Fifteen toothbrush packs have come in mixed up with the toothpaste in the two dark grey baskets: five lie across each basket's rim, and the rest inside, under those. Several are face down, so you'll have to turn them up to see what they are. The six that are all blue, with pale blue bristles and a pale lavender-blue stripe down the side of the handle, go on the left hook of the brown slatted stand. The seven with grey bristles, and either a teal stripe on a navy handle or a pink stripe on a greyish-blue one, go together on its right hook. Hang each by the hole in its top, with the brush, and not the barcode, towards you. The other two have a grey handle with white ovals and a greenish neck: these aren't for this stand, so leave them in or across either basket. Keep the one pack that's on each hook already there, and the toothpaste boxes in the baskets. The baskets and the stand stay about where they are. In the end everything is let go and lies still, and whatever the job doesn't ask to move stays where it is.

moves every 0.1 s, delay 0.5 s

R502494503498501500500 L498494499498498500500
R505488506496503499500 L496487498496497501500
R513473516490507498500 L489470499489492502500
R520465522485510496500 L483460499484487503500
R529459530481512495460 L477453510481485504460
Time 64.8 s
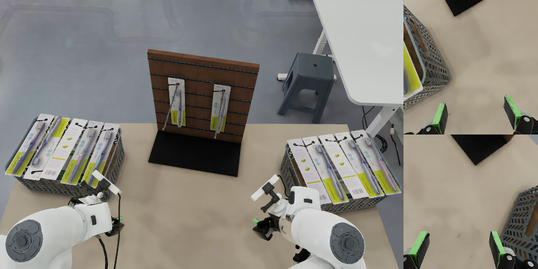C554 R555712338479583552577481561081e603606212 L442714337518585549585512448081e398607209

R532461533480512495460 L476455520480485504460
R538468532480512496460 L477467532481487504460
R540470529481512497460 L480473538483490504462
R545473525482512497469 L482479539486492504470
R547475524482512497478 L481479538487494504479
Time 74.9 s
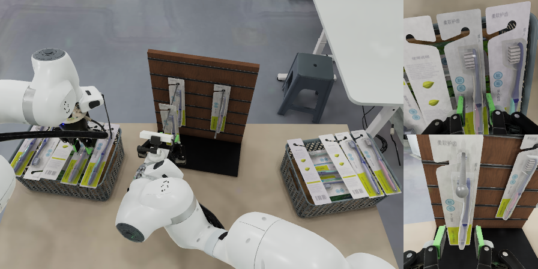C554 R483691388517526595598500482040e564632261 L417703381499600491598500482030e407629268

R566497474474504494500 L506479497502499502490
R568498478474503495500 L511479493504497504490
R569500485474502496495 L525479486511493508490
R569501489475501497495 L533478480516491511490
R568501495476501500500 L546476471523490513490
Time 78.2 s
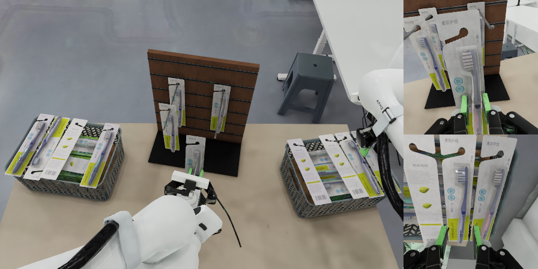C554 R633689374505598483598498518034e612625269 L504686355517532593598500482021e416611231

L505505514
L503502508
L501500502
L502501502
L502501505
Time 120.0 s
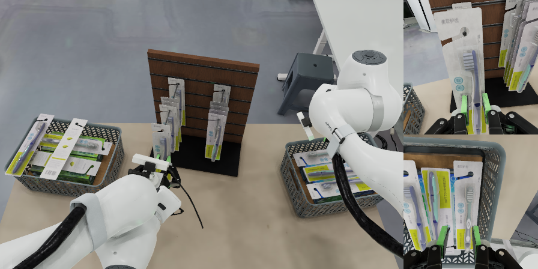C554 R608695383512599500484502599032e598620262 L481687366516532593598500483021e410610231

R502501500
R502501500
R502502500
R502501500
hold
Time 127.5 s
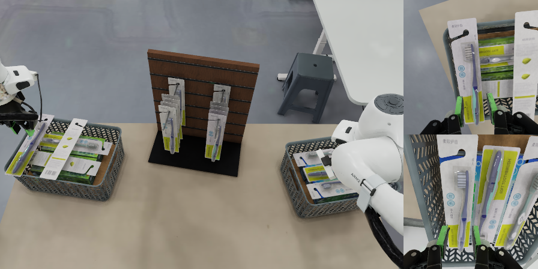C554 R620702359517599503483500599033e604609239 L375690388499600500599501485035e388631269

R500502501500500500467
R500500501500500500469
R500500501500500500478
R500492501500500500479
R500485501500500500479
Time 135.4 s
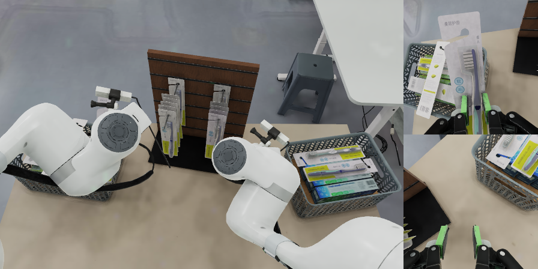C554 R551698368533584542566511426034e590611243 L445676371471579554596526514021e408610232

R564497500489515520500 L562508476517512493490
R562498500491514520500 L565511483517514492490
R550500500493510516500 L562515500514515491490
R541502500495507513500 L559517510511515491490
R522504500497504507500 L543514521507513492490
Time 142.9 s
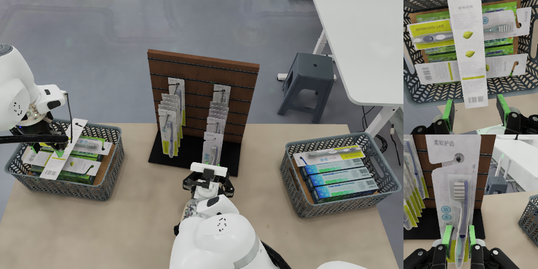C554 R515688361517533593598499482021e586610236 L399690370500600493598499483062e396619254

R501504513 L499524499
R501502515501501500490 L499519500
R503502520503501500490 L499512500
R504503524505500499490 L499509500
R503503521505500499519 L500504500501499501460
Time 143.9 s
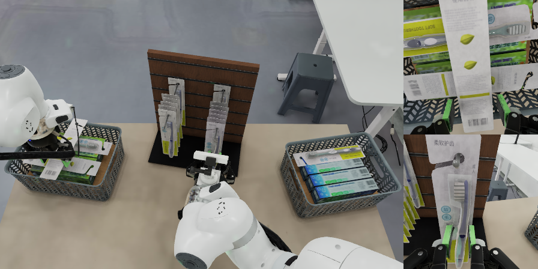C554 R518691373518529594598500481021e584613244 L399704370499600494598500483061e396619255

R495499477498500500500 L508481494500501494460
R496497474497500500500 L516480490500502488490
R495489474489498501500 L528479482500503479490
R494484474482497503500 L536475476501505474490
R493473473477494504500 L548472468501507468490
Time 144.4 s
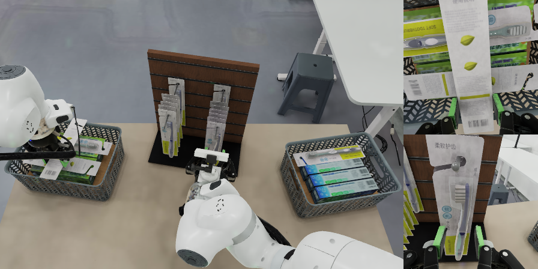C554 R517691375518526595598500482040e583614245 L399703370499600494599500483050e396619254

R494473470476492504500 L553471464501508465490
R493475469477491505500 L557475464501509464490
R494474472479491505500 L556477465501509465490
R494474473481489506500 L557478464501508466490
R494473474481488507500 L557478464502507465490
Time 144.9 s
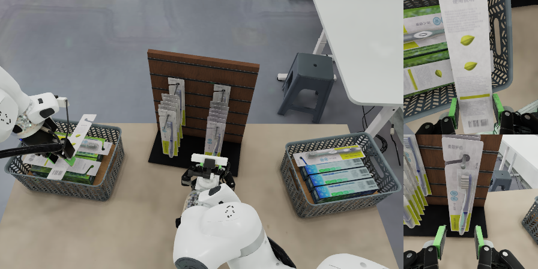C554 R514686362513543589599500486040e587610235 L413691362531595495592469477050e396615247

R496469473482485510500 L557479464502505465490
R497468472481483511500 L557481463502505465490
R498465468482479516500 L557480464502504464490
R498463465482477520500 L556479464501503464490
R499464464484475524500 L554478465501501464490
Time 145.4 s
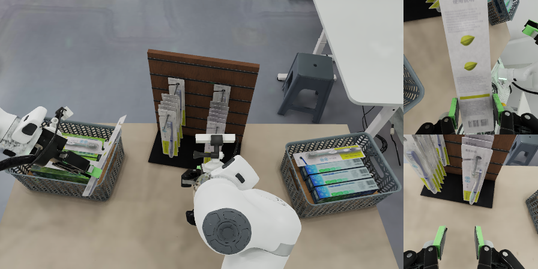C554 R511671347494573568600506503040e595606220 L443677345581558488550422463050e397611236

R499467466486475525500 L555478465501501464490
R498473473490480522500 L550479468500500467490
R498479478493484518500 L545480471499500470490
R496486485496490512500 L535482477499500477490
R497490490497494508500 L530485481500500482490
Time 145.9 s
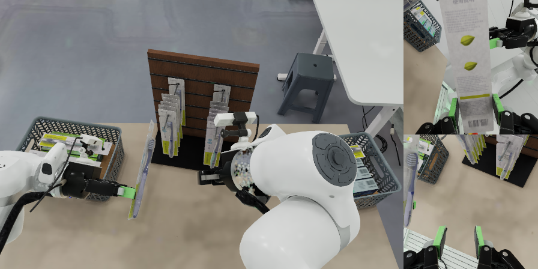C554 R511652332454582534588536530040e606606212 L473665326598497482489410457050e399610234

R498496495498498503500 L518490489500499490490
R498498497 L511492492499500495490
L504496497
L502498498
hold
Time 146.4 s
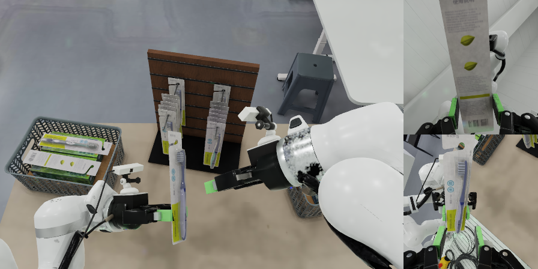C554 R511640320425566506562565544040e614606211 L497655311583448480445429456050e403612241

hold
hold
hold
hold
hold
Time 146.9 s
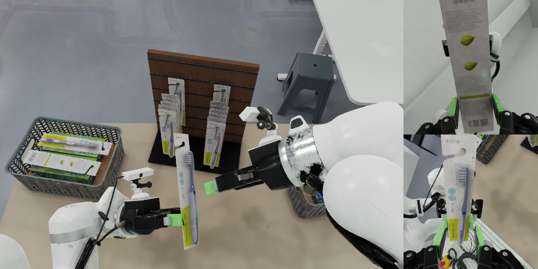C554 R511640320424565505560567544040e614606211 L501652309579443480441433456050e405613242

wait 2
R496504501
R492508503
R485514506
R481517507
R482515506
R485511505
R491506503
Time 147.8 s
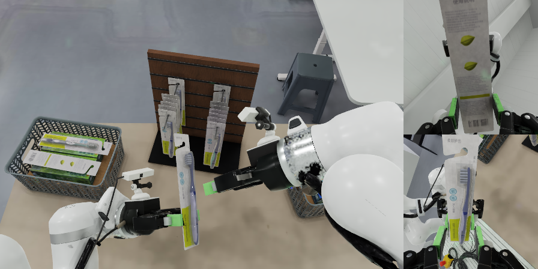C554 R510640320424565504560567544040e614606212 L501652309579443481441433456050e405613242

R493505503
R496502502500501501460
R498500501500501501460 L500500501
R500500500501500500463
R501500499501500500472 L500500500
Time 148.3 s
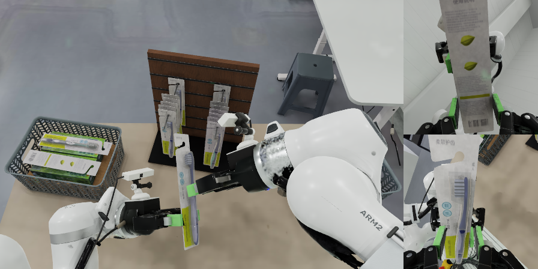C554 R502647322424565504560567543040e610606216 L501652309580443481441433456050e405613242

R501500499500500500479 L500500500500500500521
R501500499500500500479 L500500500500500500521
R500500500500500500479 L493505502500500500521
L487509504500500500514
L477514507502500503506
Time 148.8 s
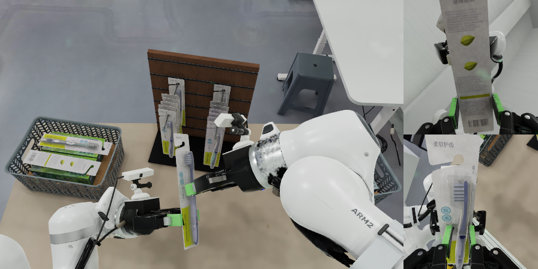C554 R500648323424564504560568543021e609606217 L501652309580443481441433456050e405613242

L472515510504500505500
R500502503501502496490 L462516517510500514500
R499503507503505493490 L455517522514501520500
R493509517506511485490 L446520529520501528492
R488515524508515479490 L443524530522502530492
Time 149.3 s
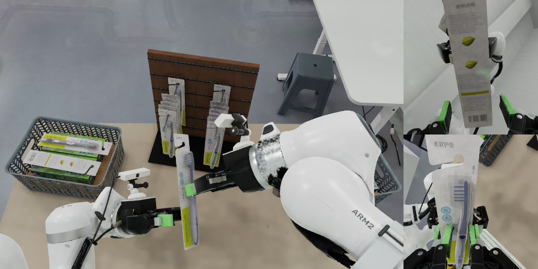C554 R500648323424564504560568543021e609606216 L498655310580443481442432456070e404613243

R482522531510519476490 L443528534525504530494
R480524535512521476490 L443526535525505529500
R480528536514521478490 L444526539524506528500
R478528534515520481490 L444524539523507527500
R479527530517519486490 L443523540522509527500
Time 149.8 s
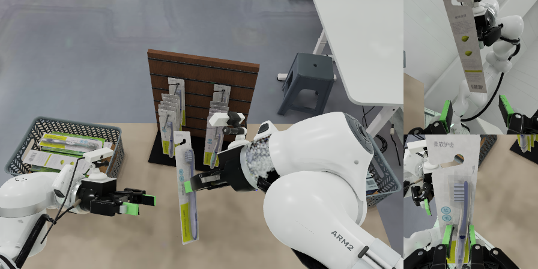C554 R499651327435574516573555540021e606606217 L474664321594480473467428439065e398612241

R480526528519519488490 L442523542522510527500
R483527527523517491490 L442521541521511528500
R485528529526516492490 L442521541520511529500
R489529531528515494490 L442520541518511529500
R491527532529514495490 L441521541518511529500
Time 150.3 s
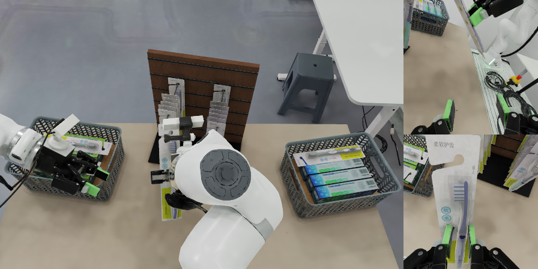C554 R489665342478583551597515518021e590608228 L444677339585543470494451413062e394614245

R492521528525510496490 L443521538516511529500
R495517523520507498490 L448520534514511528500
R499507517510504499490 L459517527510509522500
R500504513504502500490 L465515523508506517500
R500499508 L475511514505504511500
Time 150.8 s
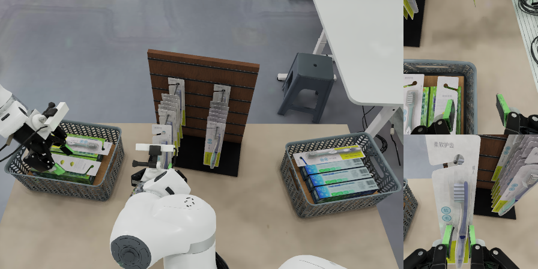C554 R482681356508554584600499491021e574615240 L412687360545588482493483402062e394618253

R500500503 L485508509503503507500
R498501500 L495504503500501503500
L497503501
hold
hold
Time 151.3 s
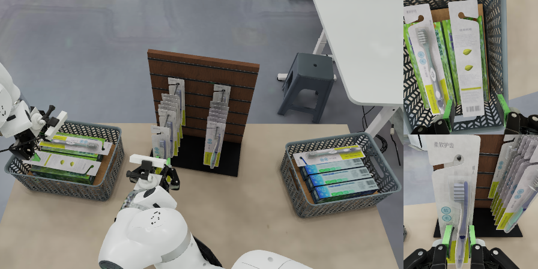C554 R481687366518533593598500481021e564623246 L389695375504600498482498402062e395620256

hold
hold
hold
hold
hold
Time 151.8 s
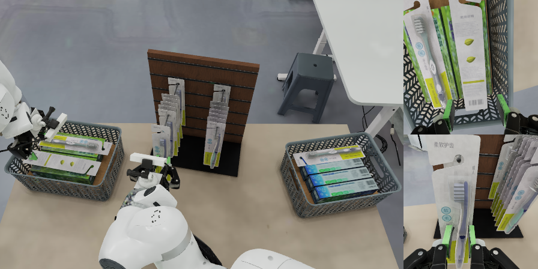C554 R480687366517533593598500482021e564623246 L387696377500600499481499402062e396620256

hold
R501501502 L500507500501500499500
R501502504 L499514500
R501503506 L500522500
R501503506 L500523500
R501503507 L501523501
R501503508 L501522500
R501503509 L501516500
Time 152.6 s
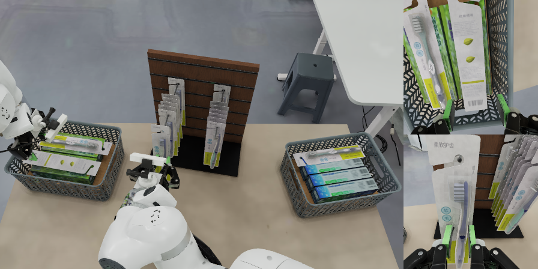C554 R480688366518533593598500481021e563623247 L387698376500600499481499402062e396620257

R501504510 L500510500
R502502512 L500504500501500500460
R502502515502499500490 L500502500501500500460
R503501520504499499490 L501500500501500500460
R504502524506500499490 L501499499500500500460
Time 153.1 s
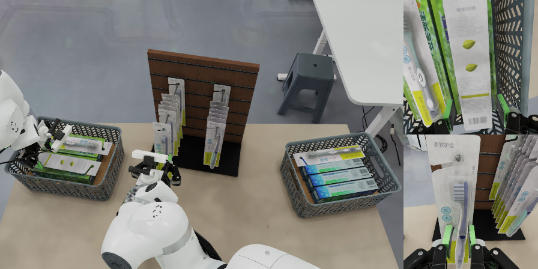C554 R481689370518533593598500481021e562625248 L387710376500600499481499402062e395621258

R503502521505500499519 L500492499500500500460
R502501516504499500519 L500486499500500500460
R500499506502499500519 L500474499
R500499502501499500513 L500469499
R498500493 L506473495498499496490
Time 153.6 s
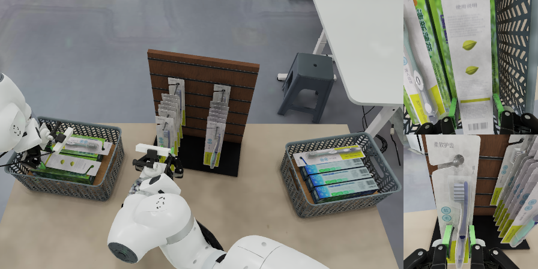C554 R483690377518530594598500481021e561627251 L387711377500600500481500402050e395621258

R497500486 L512480492497497492490
R497499478499500500500 L525482483494494485490
R497497475497500500500 L534477476492493480490
R501492475489498502500 L546472467489491475490
R505487476483496502500 L550472465487489473490
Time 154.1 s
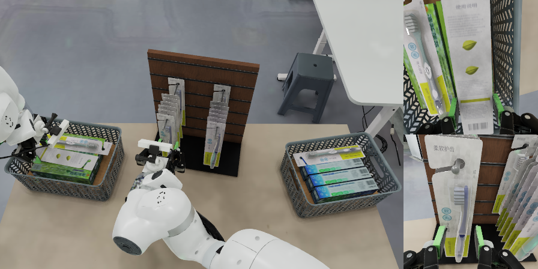C554 R483691382518525595598500482040e560630253 L387701376501600500482500402050e396620256

R511476471475492504500 L555475462486490472490
R513473465471491505500 L555476463486491472490
R514468460471488507500 L556478462484492473490
R515467460473487507500 L556479462483492473490
R518469462477486509500 L557480464481493473490
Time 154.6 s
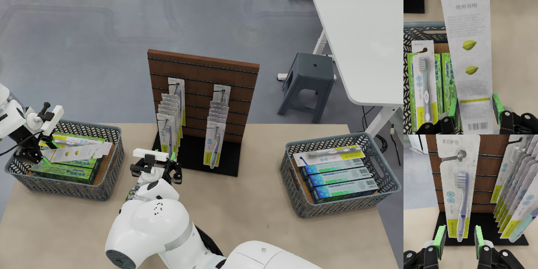C554 R482689371516534593599499483040e564624248 L404689365534593488493490401050e394618252

R520467464480485510500 L557480464480494473490
R522467464484483512500 L557480465479496474490
R523468464485482513500 L558480467479496475490
R524468464487480516500 L559478467478497475490
R524467462487478519500 L559478468477498475490
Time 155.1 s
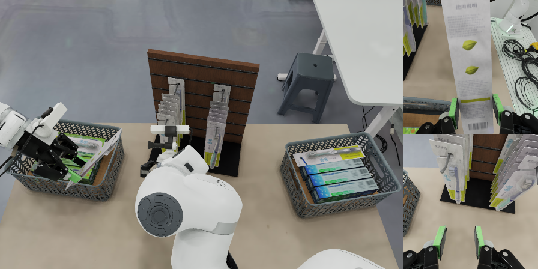C554 R489673354495574567600505501040e583611236 L434677346577559475497464407050e394615246

R523469463488478522500 L557478470477499474490
R521471464489479523500 L557478471478499474490
R516478472493483520500 L553479473480499476490
R513482477495487516500 L550480476481499479490
R508489485497493510500 L539483482486499483490
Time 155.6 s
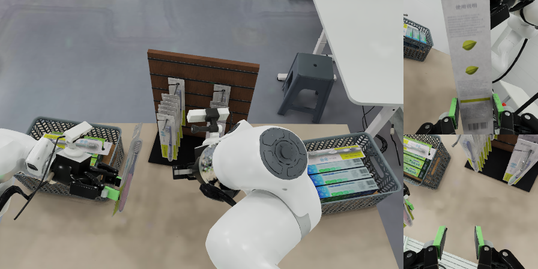C554 R500654336459584537591532527040e599606219 L465666328594504467477436426050e397613242

R506493490498496506500 L532486485490499486490
R502498495 L519490491494499492490
R500500497 L512493494496499496490
L504497498
hold
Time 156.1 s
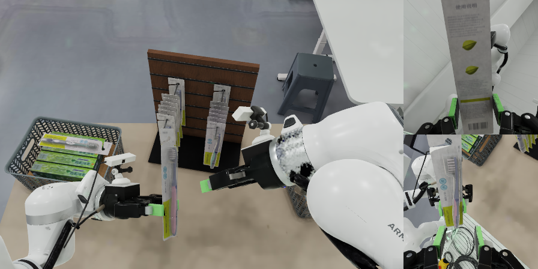C554 R510641321426567507563565543040e612606211 L493655314585454475448430451050e403613242

hold
hold
hold
hold
hold
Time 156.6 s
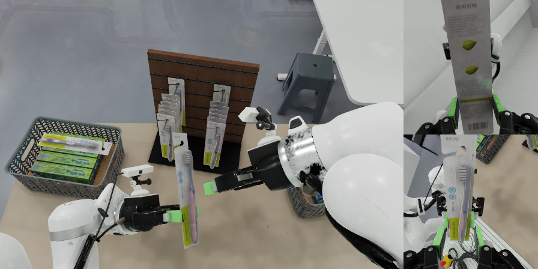C554 R511640319424564504559567544040e613606210 L501651310580443480441433456050e406613242

R496504502
R491507504
R483512507
R479515510500499501500
R480513509
R484510507
R489504503
R492504502
R496502502500500500460 L500500501
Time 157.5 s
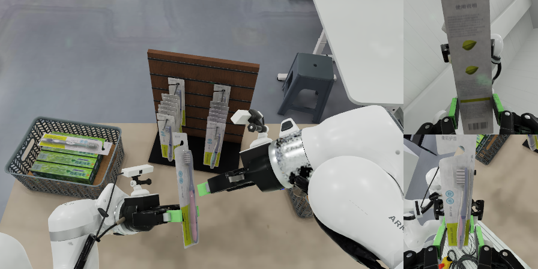C554 R506644321424565504560567544040e612606212 L501651310580443481441433456050e406613242

R498501502500500500460
R499499501500500500463
R499500501500500500472 L500500500
R499500501500500500479 L500500500500500500521
R499500501500500500479 L500500500500500500521
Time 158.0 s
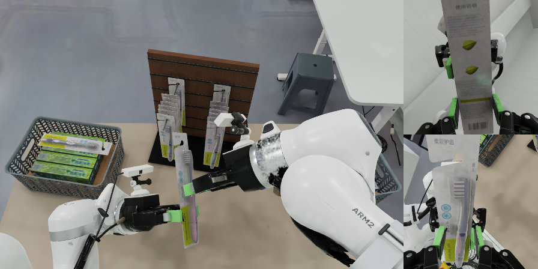C554 R500648323424565504559567545038e608606216 L501651310580443481441432456050e406613242

R499500501500500500479 L494504502500500500521
L488508503500500500514
L480513506500500503506
L478514507500500505500
L473514512498499515500
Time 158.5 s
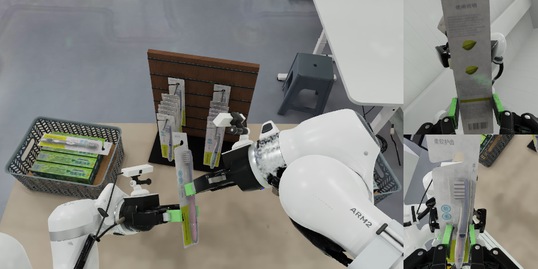C554 R500648323424565504559567545021e608606216 L501651311580443481441432456053e405613242

L469514516496499523500
R502501502501503497490 L456513523494497534500
R504502505502506493490 L450515528492496538500
R507509512506513484490 L445516532491491542500
R508514517509519477490 L446513531491489542500
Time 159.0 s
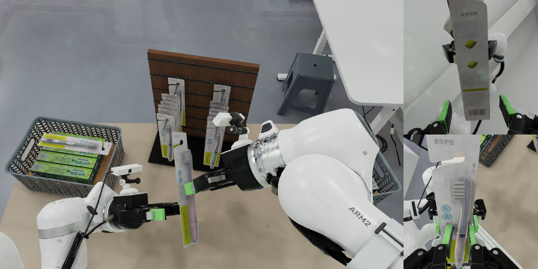C554 R500648323424565504559567545021e607606216 L493657314583448482446428457070e403613241

R508521521512524474490 L445510527493484542500
R508525524514525474490 L444508524494481541500
R511530527516524477490 L448508519495480537500
R509530526517523481490 L455508515496481533500
R510531522519520486490 L464507511497485525500
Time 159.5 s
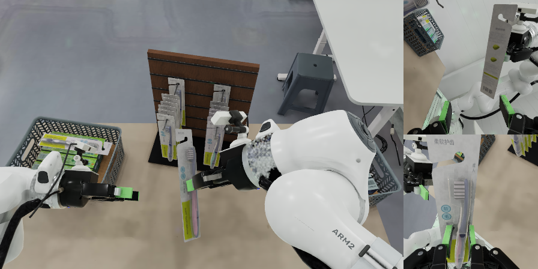C554 R502650327436575518574554540021e606606216 L468665328600507496506405468070e401608222

R511530521521518488490 L470505508498488521500
R512529521522515492490 L479504504498493513500
R513527523523513494490 L486502503499495508500
R514527525524511495490 L493502500500498503500
R513528527524510495490 L497501499
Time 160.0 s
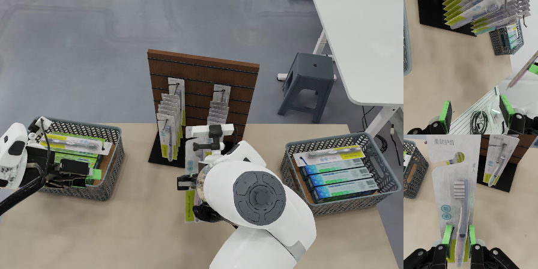C554 R505665339483581557599513511020e597606217 L441668339570567522570429492070e405607206

R509523525522507496490 L500501498
R508519524519505496490
R506510518511503498490
R502506513504501499490
R501498507
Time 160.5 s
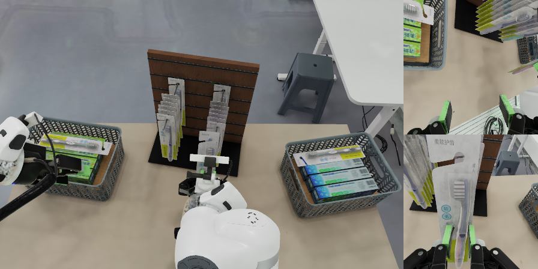C554 R512680350510553585599500488020e591607224 L433669341555579527582443502070e407608203

R502498503
hold
hold
hold
R501501501
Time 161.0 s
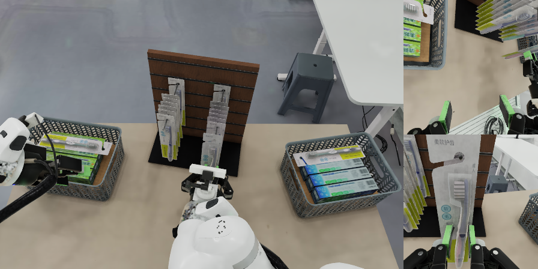C554 R515688359517533593598500482020e586610236 L433669340555579527582443502070e408608203

R501501501501501500490
R501502502
R500502503500502500490
R500502505
R500502506
R501503506
R501503507
R501504508
